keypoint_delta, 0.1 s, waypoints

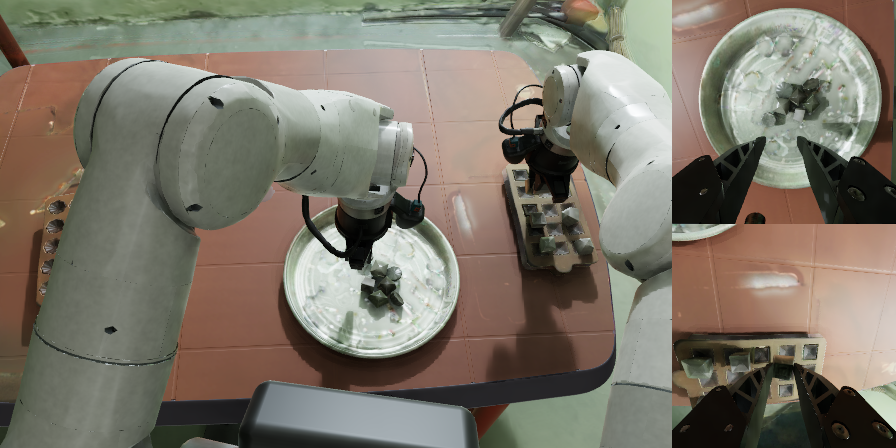R 339 775 550, 3 99 13, -5 -13 99, 24. L 35 774 426, 0 100 0, -13 0 -99, 39. Camera 856, 0 85 52, 100 0 0

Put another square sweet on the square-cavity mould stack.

R501500500499496523501502475 L505500499500500495499500504
